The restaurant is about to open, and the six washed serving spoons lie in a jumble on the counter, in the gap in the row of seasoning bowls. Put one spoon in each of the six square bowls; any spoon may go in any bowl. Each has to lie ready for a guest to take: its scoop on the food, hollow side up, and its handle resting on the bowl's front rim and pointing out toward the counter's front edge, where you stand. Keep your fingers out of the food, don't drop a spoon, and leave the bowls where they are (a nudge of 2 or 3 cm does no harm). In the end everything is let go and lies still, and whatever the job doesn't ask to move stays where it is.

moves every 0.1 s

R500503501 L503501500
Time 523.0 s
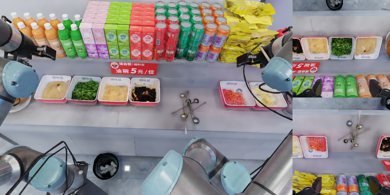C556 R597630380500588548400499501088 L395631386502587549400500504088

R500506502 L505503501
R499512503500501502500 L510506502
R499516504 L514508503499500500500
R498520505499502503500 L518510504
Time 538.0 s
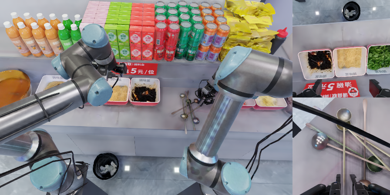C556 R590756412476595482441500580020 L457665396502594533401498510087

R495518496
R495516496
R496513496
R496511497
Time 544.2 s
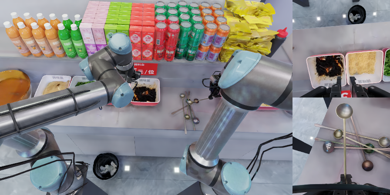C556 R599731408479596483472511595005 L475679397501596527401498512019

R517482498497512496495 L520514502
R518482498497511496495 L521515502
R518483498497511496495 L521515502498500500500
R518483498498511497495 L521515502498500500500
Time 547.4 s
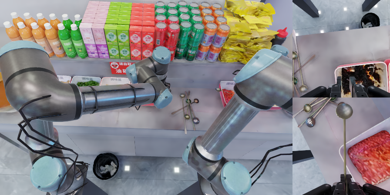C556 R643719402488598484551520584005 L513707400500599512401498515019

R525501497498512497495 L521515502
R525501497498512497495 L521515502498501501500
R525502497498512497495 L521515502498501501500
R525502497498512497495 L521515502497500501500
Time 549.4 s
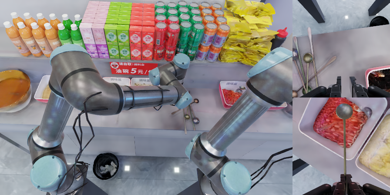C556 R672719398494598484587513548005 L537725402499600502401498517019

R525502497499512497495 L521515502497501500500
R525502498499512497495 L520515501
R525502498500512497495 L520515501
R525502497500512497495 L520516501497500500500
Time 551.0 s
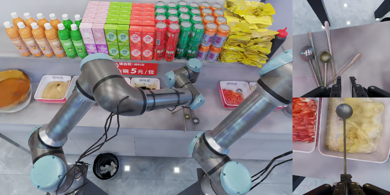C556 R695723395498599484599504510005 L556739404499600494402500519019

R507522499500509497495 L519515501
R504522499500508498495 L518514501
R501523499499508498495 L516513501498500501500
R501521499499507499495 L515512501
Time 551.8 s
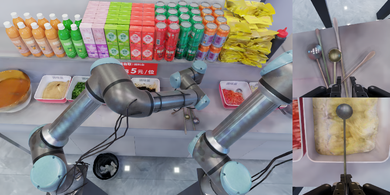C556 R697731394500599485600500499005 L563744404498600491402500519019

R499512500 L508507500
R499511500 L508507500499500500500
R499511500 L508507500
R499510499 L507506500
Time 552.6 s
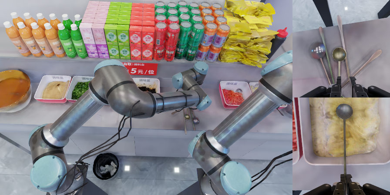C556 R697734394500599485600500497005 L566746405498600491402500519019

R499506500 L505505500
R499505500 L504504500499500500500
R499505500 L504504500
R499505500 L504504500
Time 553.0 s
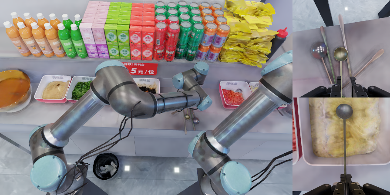C556 R697735394500599485600500497005 L567747405498599490402500519019

R499505499 L503504500
R498505499 L503504500
R498504499 L502504500
R498504499 L503504500
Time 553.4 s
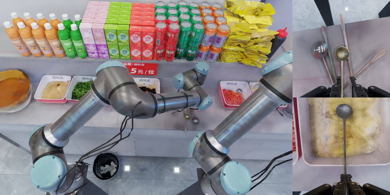C556 R697735394500599485600500497005 L568748405498599490402500519019

R499503500 L503503500
R499503500 L503504500
R499503500 L503504499
R499502500 L503503499
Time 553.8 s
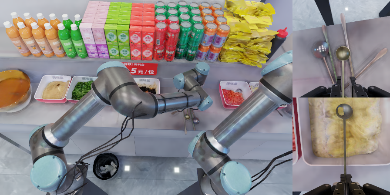C556 R696736394500599485600500497005 L568748405498599490402500519019

L502503499
L502502499
L501502500
hold
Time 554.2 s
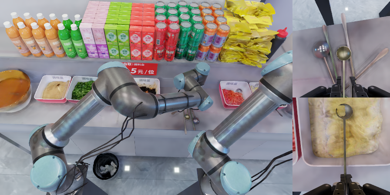C556 R696736394500599484600500497005 L569749405498599490402500519019

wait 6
L500500499
L500501499
L500507498
L500513497
L499518496
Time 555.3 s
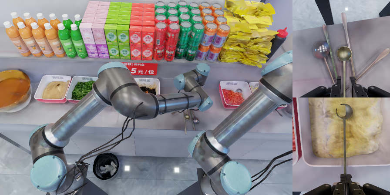C556 R696736394500599484600500497005 L569750404498599490402500519019

L499518496
L499520496
L499521496
L499518496
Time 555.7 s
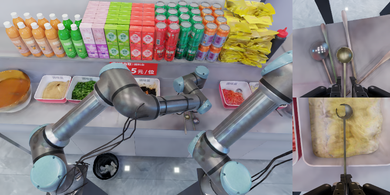C556 R696736394500599484600500497005 L569755404498599490402500519019

R501500501 L500516497
R501500501 L500514498
R502499503 L500512498
R503499504501499500495 L499510499
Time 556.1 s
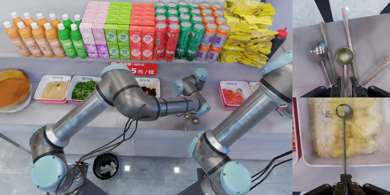C556 R697736395500599485600500497005 L569758403498599490402500519019

R503500504 L499508499
R502502503 L499506499
R502503502 L499505499
R501504502 L500503499
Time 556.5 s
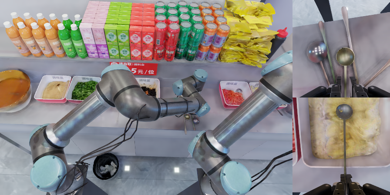C556 R697736395500599485600500498005 L569759403498599490402500519019

R501503501 L500502500
R501503501 L500502500
R500502500500500500518 L500501500500501500481
R500502500500500500518 L500501500500501500481
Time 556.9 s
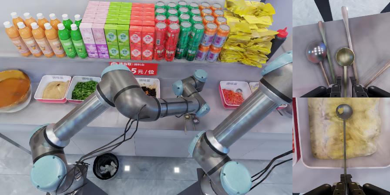C556 R697736396500599485600500498005 L569760403498599490402500519019

R500502500500500500518 L500500500500501500481
R500502500500500500518
R500501500500500500515 L500500500500500500495
L500500500500500500495
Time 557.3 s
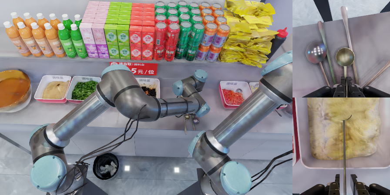C556 R697736396500599485600500498023 L569760403498599490402500520005

L500500500500500500495
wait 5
L500499500
R500498500 L500498500
R500494501 L500494500
R500489501 L500490500
R500484502 L500484500
R501479503 L500478501
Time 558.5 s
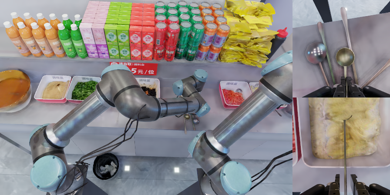C556 R697735395500599485600500498023 L568759402497599489402500520005

R501478504 L501476501
R501482503 L501478501
R501486503 L501482501
R501490502 L501485501
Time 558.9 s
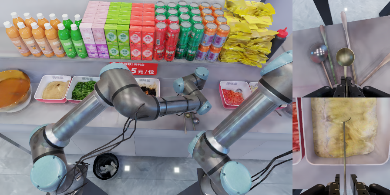C556 R697731396500599485600500498023 L568755403497599489402500520005

R501493502 L501487501
R501494502 L501489501
R501495502 L500490501
R501496502 L500491500
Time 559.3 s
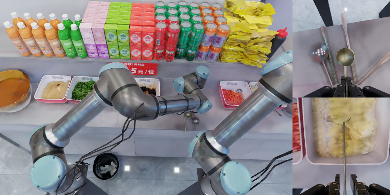C556 R697730396500599485600500498023 L569753403497599489402500520005

R500496502 L500491500
R500497502 L500492500
R500497501 L500493500
R501498501 L500493500
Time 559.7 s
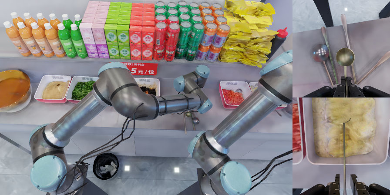C556 R697729396500599485600500498023 L569751403498599490402500520005

L500493500
L500493500
L500492501
L500492501
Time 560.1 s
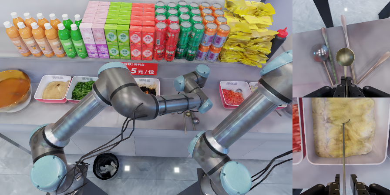C556 R697729396500599485600500498023 L568751402497599489402500520005

L501493501
L501493501
L501494501
L501495501
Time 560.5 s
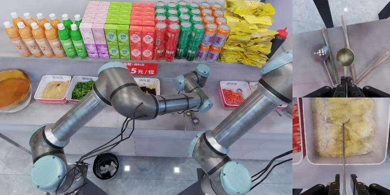C556 R697729396500599485600499498023 L569750403497599489402500520005

L500495501
L500496501
L500496500
L500497500
hold
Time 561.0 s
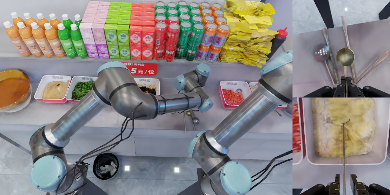C556 R697729396500599485600499498023 L569749403498599490402500520005

hold
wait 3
R496500500 L497500500
R493500500 L494499501
R487500501500504500500 L489496501500502500495
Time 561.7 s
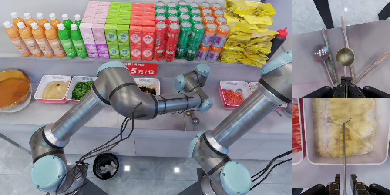C556 R697729396500599485600500498023 L568749402498599489402500520005

R483499502500507500500 L485493502500505499495
R479498503501511499500 L482491502500508499495
R477498503501513499500 L480490503500509498495
R476498503501515499500 L479490503500510498495
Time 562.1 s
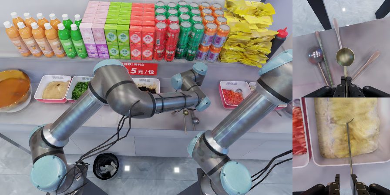C556 R692730397499599485600500490023 L564747403498599489403500525005

R475497503501516499500 L479490503500511498495
R475497503501516500500 L479490502500511498495
R475497503501517500500 L478490502499512499495
R475498503500517500500 L478489502499512499495
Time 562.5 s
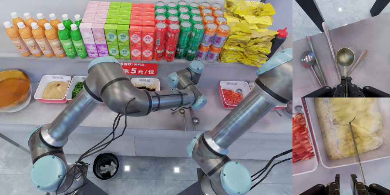C556 R687729397497599486597500477023 L559744404498599489406502534005

R474498503500517500500 L478489502500512499495
R474498503500518500500 L478489502500512499495
R474498503500518500500 L478490502500512498495
R474498503500518500500 L478490503500512498495
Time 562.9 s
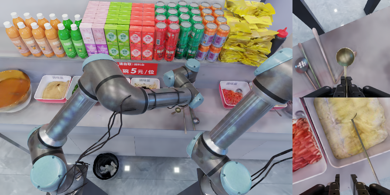C556 R681730398495599487593500463023 L553742404498599489410503543005

R474498503500518500500 L478490503500512498495
R474498503500518499500 L478490503500512498495
R475498503500518499500 L478490503500511498495
R475498503500517499500 L478489503500511498495
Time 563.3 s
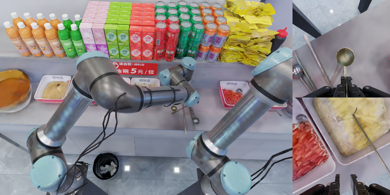C556 R675730398493599487586499449023 L548740405498599489415504552005

R475497503500517500500 L478489502500512499495
R475497503500517500500 L479489502500512499495
R475497503500518500500 L479490502500512499495
R474498503499518500500 L478490503500512499495
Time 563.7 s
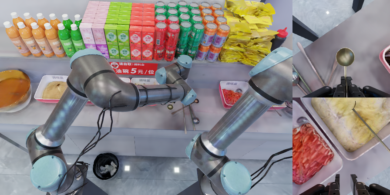C556 R669729399491599488578499437023 L543737405498599489420505560005

R474498503499518500500 L478490503500512498495
R474498503499518500500 L478490503500512498495
R474498503499518500500 L478490503500512498495
R475498503499517500500 L478490502500512498495
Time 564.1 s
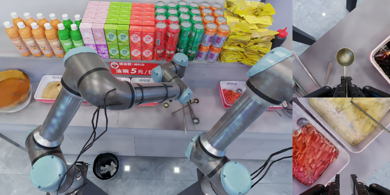C556 R663729400489599489567499426023 L537735406498599489427506568005

R475498503499517500500 L478490502500512498495
R474498502499517500500 L478490502500512498495
R474498502499518500500 L478490502500511499495
R474498502499518500500 L478490503500511499495
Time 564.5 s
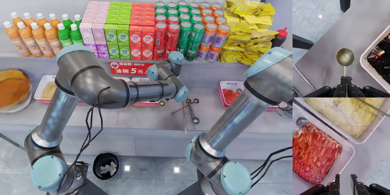C556 R657729400487599489556498417023 L532733407498599489434507575005

R474499503499518500500 L478490503500511499495
R475499503499518500500 L477490503500512499495
R475499503499518500500 L477491502499512499495
R475499503498518501500 L477491502499512498495
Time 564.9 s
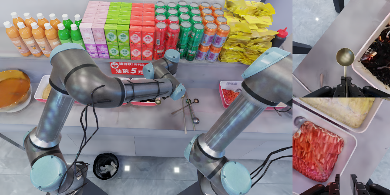C556 R651730401486598490543497410023 L526730407498599489441508581005

R475499503498517501500 L477492502499512498495
R475500503498517501500 L477492502500512498495
R474500503498517501500 L477493502500512498495
R474501503498517500500 L477493503500512498495
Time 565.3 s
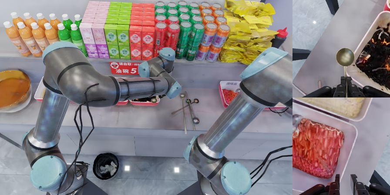C556 R645730402483598490529496404023 L521728408499599489450509586005

R474501503498518500500 L477493503500512499495
R475501503498518500500 L477494503500512499495
R475501503498518500500 L477494503500512499495
R475502502498517500500 L476495502500512499495
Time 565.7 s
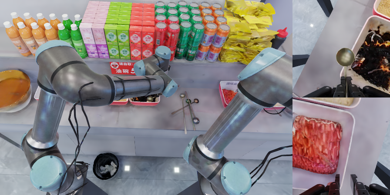C556 R639731402481598491515494401023 L515727409498599489459510591005

R475502502498517501500 L476495502500512498495
R475503502498517501500 L476495502500511498495
R475503503498517501500 L476496503500511498495
R475504503497518501500 L476496503500511498495
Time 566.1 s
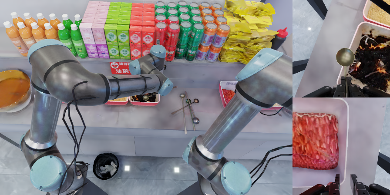C556 R633732403479597492500492400023 L509726409499599489468510594005

R476504503497518500500 L476496503500512499495
R476504503497518500500 L476497503500512499495
R476505503497517500500 L476497503500512499495
R476505502497517501500 L476498503500512499495
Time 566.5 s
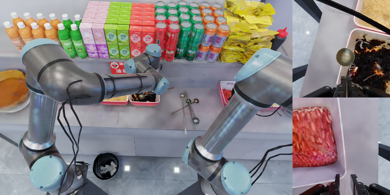C556 R628733403478597492486489402023 L503725410498599489477511597005

R476505502497517501500 L476498503500512498495
R476506502497517501500 L476499503500512498495
R476506503497517501500 L476499503500512498495
R476506503497517501500 L476499503500512498495
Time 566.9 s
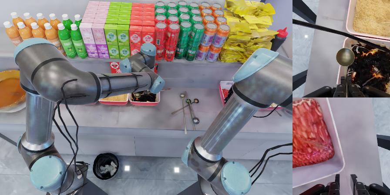C556 R622735404476597493472486405023 L497725410499599489487511599005

R476507503497518501500 L476499502500512498495
R476508502497517501500 L476500502500511498495
R476508502496518501500 L476500502500511499495
R476509502496517501500 L476500503500512499495
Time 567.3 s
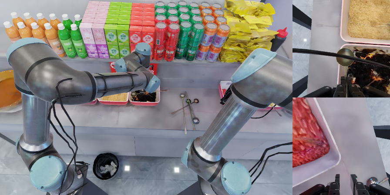C556 R617736405474596494458483411023 L492725411499599489497511599005

R476509502496517501500 L476500503500512499495
R476509502496517501500 L476500503500512498495
R476509502496517501500 L476500503500512498495
R476509502496517501500 L476500503500512498495
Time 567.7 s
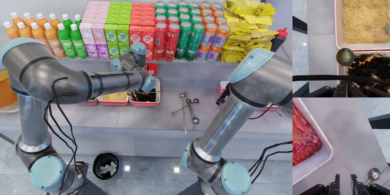C556 R611739405472596495446480418023 L486725412499599488507512599005

R476509502496517501500 L476500503500512498495
R476509502496517502500 L476500503500512498495
R476509502496517502500 L476500503500512499495
R476509502495517502500 L476500502500511499495
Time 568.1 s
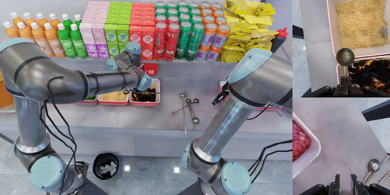C556 R606741406470595496435476427023 L480725412499599488517512598005

R476508502495517502500 L476500502500511499495
R476508502495517501500 L476500503500511499495
R476508502495517501500 L476500503500512498495
R476509502495517501500 L476499503500512498495
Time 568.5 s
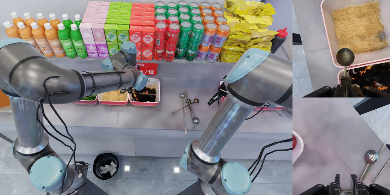C556 R600743406468595496426473438023 L474725413499599488526512596005

R476509502495517502500 L476499503500512498495
R476509502495517502500 L476499503500512498495
R476509502495517502500 L476500503500512498495
R476509502495517502500 L476500503501512498495
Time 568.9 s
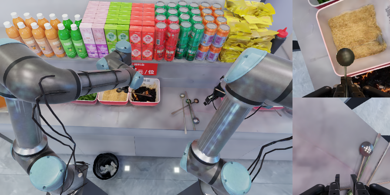C556 R595745407466594497419469451023 L468725414499599488536511593005

R476509502495517502500 L476500503501512499495
R476509502495517502500 L475500503501512499495
R476509502495517501500 L475500503500512499495
R476509502495515501500 L475500503500512499495
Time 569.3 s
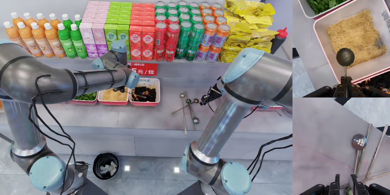C556 R589747408464593498413466464023 L462725414499599489545511588005

R476508502495513501500 L475500503500512498495
R477508502496512501500 L475500503500512498495
R477508501496511501500 L476500502500511498495
R480507501497508501500 L476500503500511498495
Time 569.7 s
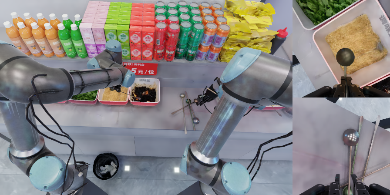C556 R584749408463593498410464475023 L456725415499599489554510584005

R484506501498505501500 L476500503500511499495
R489504501499503501500 L476500503500512499495
R493502500 L476500503500512499495
R495501500 L475500502500512499495
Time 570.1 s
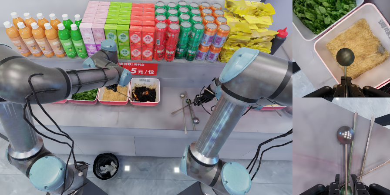C556 R581750408462593498410463479023 L451725416499599488562510578005

R497500500 L475500502500512498495
R498500500 L476500502500512498495
L476500503500512498495
L476500503500512498495
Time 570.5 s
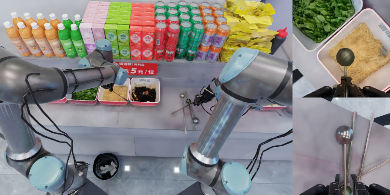C556 R581750408462593498410463479023 L445725416499599488570509571005

L476500503500512499495
L475500503500512499495
L476500503500512499495
L475500502500512499495
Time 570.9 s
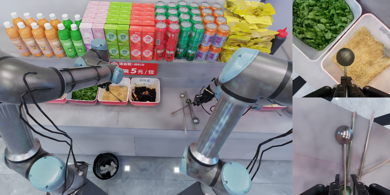C556 R580751408462593498410463479023 L439725417499599488576508564005

L475500502500512498495
L475500502500512498495
L475500502500512498495
L476500503500511498495
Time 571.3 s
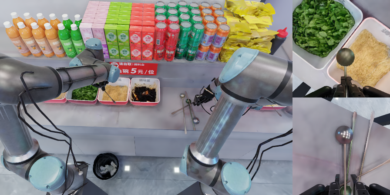C556 R580751408462593498410463479023 L433725417500599488583507556005

L476500503500511499495
L476501503500511499495
L476501503500512499495
L475502503500512499495
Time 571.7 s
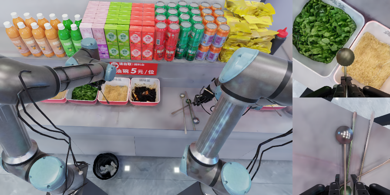C556 R580751408462593498410463479023 L427725418500599488588506548005

L475502502500512499495
L475503502500512498495
L476504502500512498495
L476504503500512498495
